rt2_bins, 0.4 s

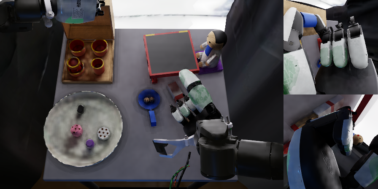R 454 -108 111, 97 -18 18, -14 19 97, 49, tips 36 107 75, 38 34 82, 11 74 12, 24 73 -4, 37 72 -19. L 671 148 172, 48 0 -88, -1 -100 -1, 21, tips 50 -97 59, 49 -51 62, 29 -76 1, 46 -71 -7, 57 -73 -27. Camera 149 0 702, 41 0 -91, 0 -100 0

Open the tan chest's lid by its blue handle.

0 122 124 130 84 109 166 103 128 128 128 128 128 128 128 128 128 128 128 128 128 128 128 133 128 127 128 126 128 225 128 128 128 128 128 128 128 128 128 128 128 128 128 128 128
